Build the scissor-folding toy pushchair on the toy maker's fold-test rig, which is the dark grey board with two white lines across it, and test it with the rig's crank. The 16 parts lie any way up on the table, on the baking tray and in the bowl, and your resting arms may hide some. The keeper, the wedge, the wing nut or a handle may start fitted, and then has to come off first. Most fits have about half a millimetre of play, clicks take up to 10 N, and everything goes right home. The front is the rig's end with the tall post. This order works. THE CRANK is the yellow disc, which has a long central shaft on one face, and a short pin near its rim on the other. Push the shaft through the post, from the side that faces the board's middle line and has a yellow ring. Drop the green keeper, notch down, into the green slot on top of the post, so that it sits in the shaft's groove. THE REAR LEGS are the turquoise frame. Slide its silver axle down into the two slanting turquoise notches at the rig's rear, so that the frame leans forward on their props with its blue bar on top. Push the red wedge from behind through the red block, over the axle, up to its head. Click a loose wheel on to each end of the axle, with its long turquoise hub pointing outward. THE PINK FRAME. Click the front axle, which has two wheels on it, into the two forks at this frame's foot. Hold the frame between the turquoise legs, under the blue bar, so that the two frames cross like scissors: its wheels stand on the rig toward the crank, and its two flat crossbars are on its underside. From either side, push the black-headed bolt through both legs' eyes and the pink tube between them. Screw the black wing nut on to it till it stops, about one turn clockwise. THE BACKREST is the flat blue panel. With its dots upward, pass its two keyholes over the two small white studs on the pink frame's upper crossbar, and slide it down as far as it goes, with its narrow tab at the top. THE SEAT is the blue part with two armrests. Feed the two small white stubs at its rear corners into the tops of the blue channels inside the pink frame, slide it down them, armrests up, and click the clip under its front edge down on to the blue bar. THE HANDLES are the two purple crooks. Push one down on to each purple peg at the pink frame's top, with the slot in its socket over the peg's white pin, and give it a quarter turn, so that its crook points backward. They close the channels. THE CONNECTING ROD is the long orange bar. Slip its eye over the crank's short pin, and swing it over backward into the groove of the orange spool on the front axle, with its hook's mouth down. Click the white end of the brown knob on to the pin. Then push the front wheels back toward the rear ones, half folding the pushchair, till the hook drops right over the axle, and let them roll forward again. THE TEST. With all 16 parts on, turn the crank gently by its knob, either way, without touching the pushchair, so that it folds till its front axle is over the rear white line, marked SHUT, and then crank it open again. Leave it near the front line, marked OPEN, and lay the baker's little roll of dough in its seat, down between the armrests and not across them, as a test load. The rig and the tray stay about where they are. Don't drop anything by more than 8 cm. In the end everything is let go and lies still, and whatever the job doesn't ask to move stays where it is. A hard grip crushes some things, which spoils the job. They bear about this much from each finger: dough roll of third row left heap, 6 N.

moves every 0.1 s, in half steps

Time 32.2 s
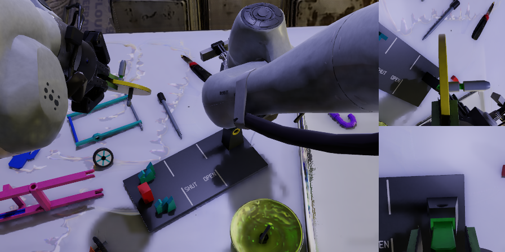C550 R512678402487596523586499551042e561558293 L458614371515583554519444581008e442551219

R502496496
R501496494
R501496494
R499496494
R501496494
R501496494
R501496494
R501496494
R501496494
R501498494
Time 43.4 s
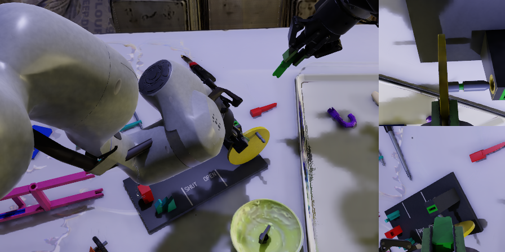C550 R545650418444583506583556499020e582559300 L517681385543587525450500587008e443552300

L500506502
L502506502
L502506502
L502506502
L502504502
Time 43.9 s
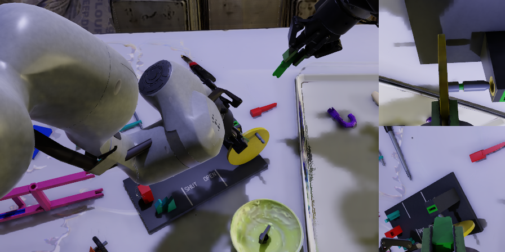C550 R545650418444583506583556499020e582559300 L517681385543587524451500587008e443553301

L502502502
L502500504
L502500504
hold
hold
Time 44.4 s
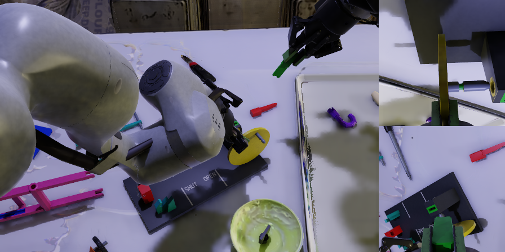C550 R545650418444583506583556499020e582559300 L518682386543587524450500587008e443553301

hold
hold
hold
L500498502500498502493
L500498504
L497498508498498504493
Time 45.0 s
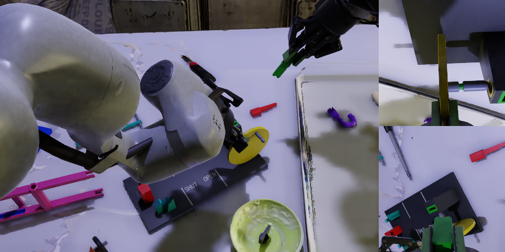C550 R545650418444583506583556499020e582559300 L517682386542587525450500586008e444553301

L497496510497500506493
L495496511497500506493
L492494517497500506493
L492494519
L500500500500500500493
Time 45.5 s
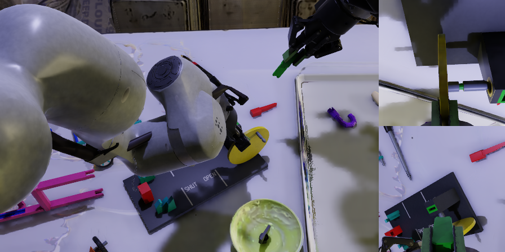C550 R545650418444583506583556499020e582559300 L518682387539589524449499586008e446553300

hold
hold
hold
L503500494
L505500491
L506500485
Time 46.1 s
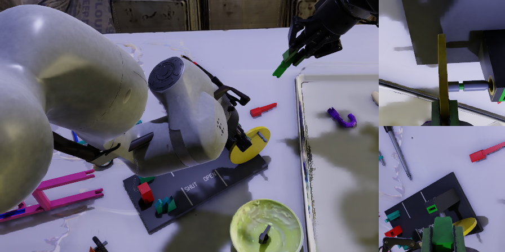C550 R545650418444583506583556499020e582559300 L519682386539588525449498586008e446553300

L504500482
L500500484
L498500486
L496500485
L493500487
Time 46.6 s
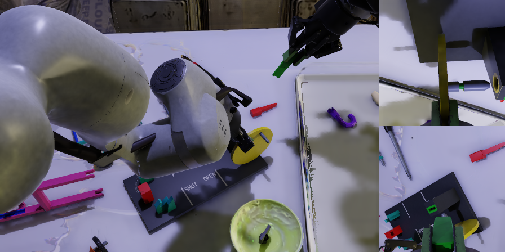C550 R545650418444583506583556499020e582559300 L520682386540588525449499586008e447553300

L493500487
L493500487
L493500489
L493498489
L493498489
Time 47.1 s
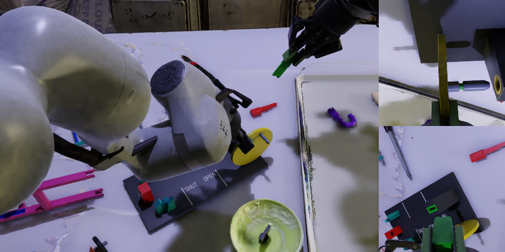C550 R545650418444583506583556499020e582559300 L520682385540588525449499586008e447553300

L495498491
L495498493
L495498495
L496498498
hold
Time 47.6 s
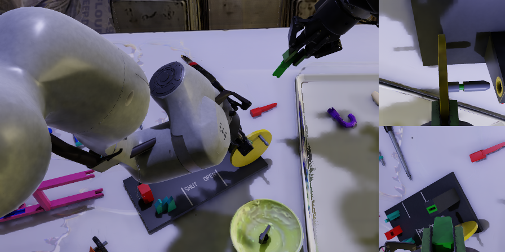C550 R545650418444583506583556499020e582559300 L519682384540588525449498586008e447552299

hold
hold
hold
hold
L504498502
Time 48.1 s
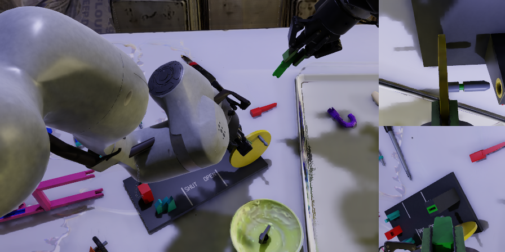C550 R545650418444583506583556499020e582559300 L519682384540589524449499586008e446552299

L504498502
L502498504
L497498506500500498493
L495498507502502496493
L493498511503502494493
L495500509
L497504508
L502506504
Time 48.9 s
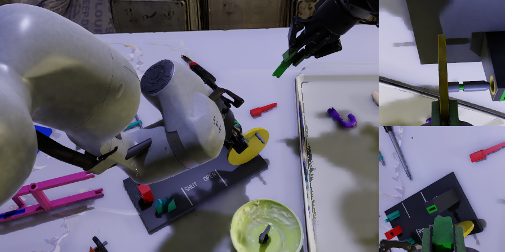C550 R545650418444583506583556499020e582559300 L517681385542587525450499587008e444552299

L506508503
L505508505
L503506506
L501504508
L501502510
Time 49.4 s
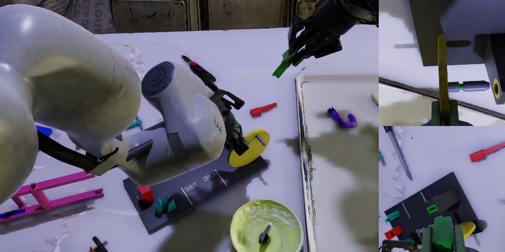C550 R545650418444583506583556499020e582559300 L517682384542588524450500587008e444552300

L503500508
L503498506
L503498506
L504496504
L504498504
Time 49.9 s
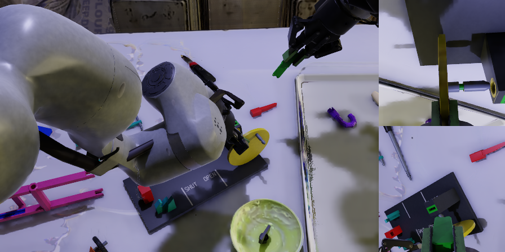C550 R545650418444583506583556499020e582559300 L518682385542587525450499586008e444553300

hold
L504500502
L506500503
L507498505
L509498505
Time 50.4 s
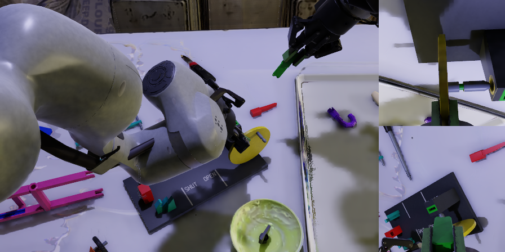C550 R545650418444583506583556499020e582559300 L518681386542587525450499586008e444553301

L508500503
L506500501
hold
hold
hold
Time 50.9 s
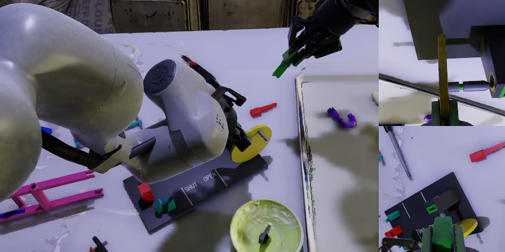C550 R545650418444583506583556499020e582559300 L519681387543587526450499586008e444553301

hold
hold
hold
hold
hold
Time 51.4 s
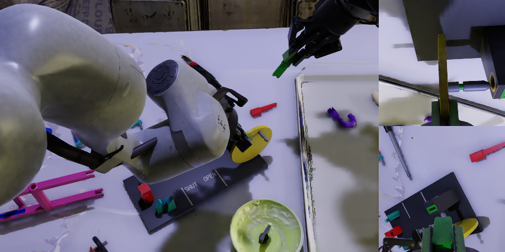C550 R545650418444583506583556499020e582559300 L519681387542587526450499587008e445553301

hold
hold
hold
hold
hold
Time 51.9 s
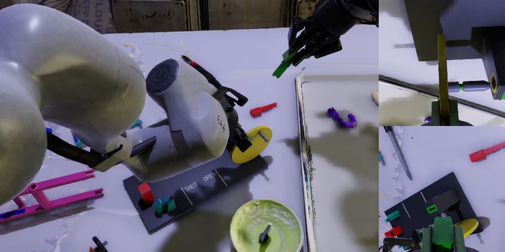C550 R545650418444583506583556499020e582559300 L519681386542587525450499587008e445553301

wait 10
L496502498
L496502498
L498502498
L495504495
L493504493
L493504493
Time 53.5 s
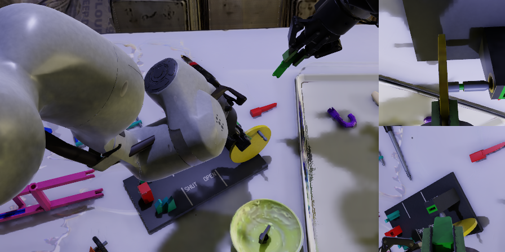C550 R545650418444583506583556499020e582559300 L519681387542587525450500586008e445553301

L495504493
L497502494
L499502494
L501502494
L501502494
L500500496
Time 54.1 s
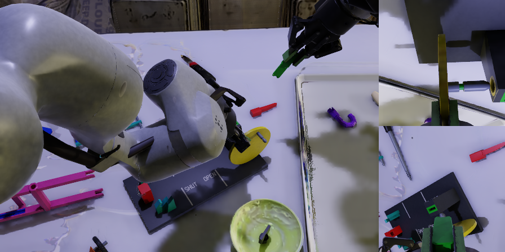C550 R545650418444583506583556499020e582559300 L518682386542587524450500586008e444553301

hold
hold
hold
hold
hold
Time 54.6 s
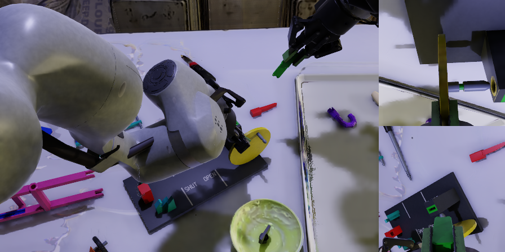C550 R545650418444583506583556499020e582559300 L518682386542587524450500587008e444553301

hold
L500496502
L500492502
L502490504
L503490506
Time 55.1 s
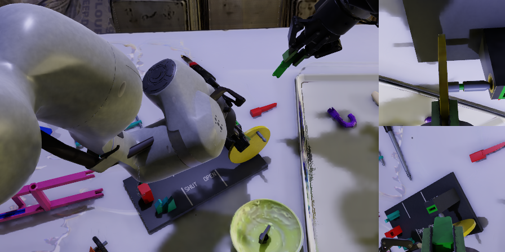C550 R545650418444583506583556499020e582559300 L518681386542587525450499587008e444553300

L505498507
L507508507
L509514507
L505518507
L502522504
L500526504
L494524503
L490520503
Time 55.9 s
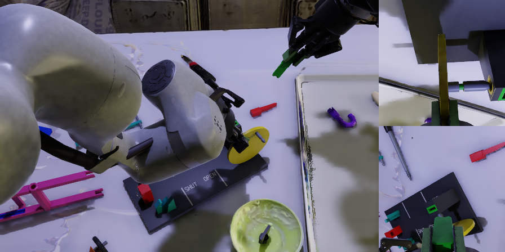C550 R545650418444583506583556499020e582559300 L517681386542587525450499587008e444553300

L493516505
L498508504
L498502504
L496498504
L499494508
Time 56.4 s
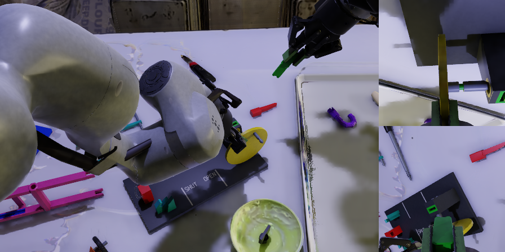C550 R545650418444583506583556499020e582559300 L516681386542587525450499587008e443552300

L503490510
L505488513
L508490515
L510496517
L506502517
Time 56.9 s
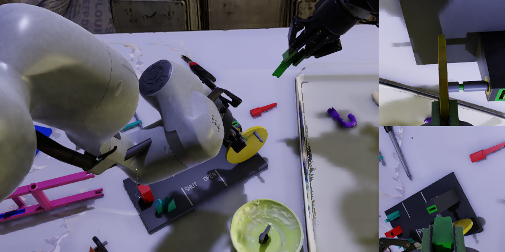C550 R545650418444583506583556499020e582559300 L516681386542587526450498587008e443552300

L504506517
L501506522
L497506528
L496506530
L494506536
L491506539
L491506541
L491508543
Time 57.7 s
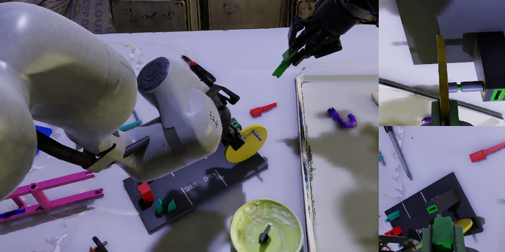C550 R545650418444583506583556499020e582559300 L516681387542587525450499587008e443552300

L489508545
L486508547
L484508550
L482506552
L484506548
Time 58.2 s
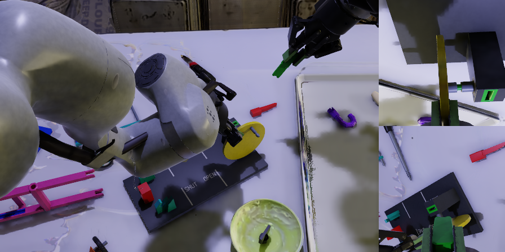C550 R545650418444583506583556499020e582559300 L514681390542587525449500586008e443553301

L484506546
L484506546
L484506546
L482506550
L500500500500500500492
